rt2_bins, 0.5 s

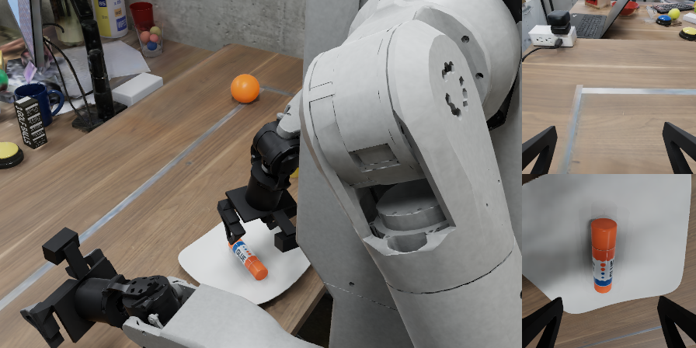R 297 -69 99, 28 -7 -96, 48 88 7, 80. L 451 243 147, 94 -1 -35, 0 -100 2, 89. Camera -124 648 801, 40 -72 -57, -87 -49 0

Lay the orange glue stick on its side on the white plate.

0 130 127 139 132 124 129 1 128 128 128 128 128 128 2
